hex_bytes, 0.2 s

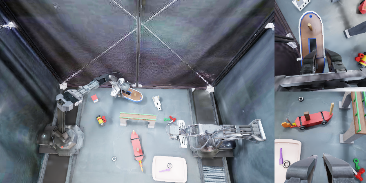R 213 1048 219, -57 82 2, 2 0 100, 9. L -84 1182 555, 45 87 -21, -41 -1 -91, 28. Camera 1251, 1 90 44, 100 -1 0

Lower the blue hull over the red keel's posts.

800800800800800800DC28118077E380580480EFFF
